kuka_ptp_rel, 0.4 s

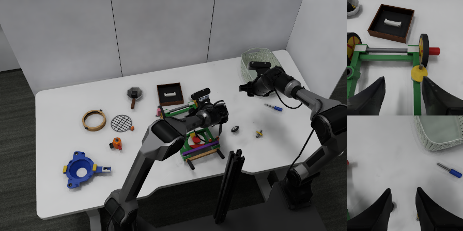R joints 15 83 -59 -12 43 31, 347 -249 181, 46 -2 -89, -16 -99 -6, 30. L joints -56 125 -93 50 58 -97, 359 -34 102, 65 14 -75, 20 -98 -2, 46. Camera -433 230 1231, 57 -12 -81, -21 -98 0

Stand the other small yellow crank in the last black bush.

R: PTP_REL {A1 -3.72, A2 0.91, A3 1.25, A4 6.66, A5 1.46, A6 -2.44}
R: GRIP(36.7)
L: PTP_REL {A1 4.35, A2 -7.73, A3 8.52, A4 -1.64, A5 -2.87, A6 3.48}
L: GRIP(47.3)
